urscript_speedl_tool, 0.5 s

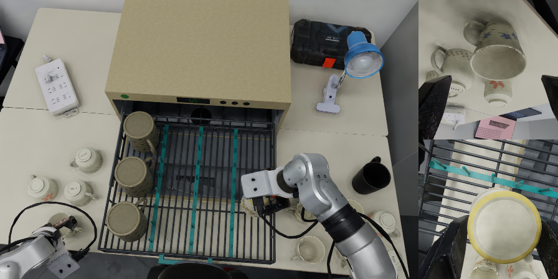R 110 760 187, -41 91 -9, -18 2 98, 54. L -368 857 130, -19 92 35, -83 4 -56, 81. Camera 958, 0 92 40, 100 0 0

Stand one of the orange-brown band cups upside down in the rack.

speedl(in_tool([0.000, 0.000, 0.001, 0.00, -0.01, 0.00]), a=5) # right
rq_move(135) # right
speedl(in_tool([0.000, 0.005, 0.009, -0.04, -0.01, 0.03]), a=5) # left
rq_move(3) # left
